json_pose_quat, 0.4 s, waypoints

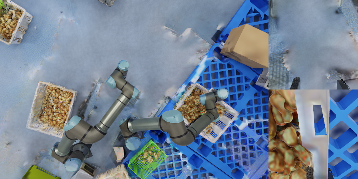R 38 -1048 302, -38 -23 -89, 51 -86 1, 16. L 458 -298 345, -38 32 -87, 81 56 -15, 48. Camera 549 -442 1749, -13 3 -99, -34 -94 1
{"right": {"position": [0.038, -1.048, 0.302], "rotation": [0.064, 0.938, 0.259, -0.220], "gripper": 0.016}, "left": {"position": [0.458, -0.298, 0.345], "rotation": [0.254, -0.464, -0.847, -0.048], "gripper": 0.048}}

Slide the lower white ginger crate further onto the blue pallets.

{"right": {"position": [0.046, -1.061, 0.309], "rotation": [0.072, 0.938, 0.257, -0.222], "gripper": 0.000}}
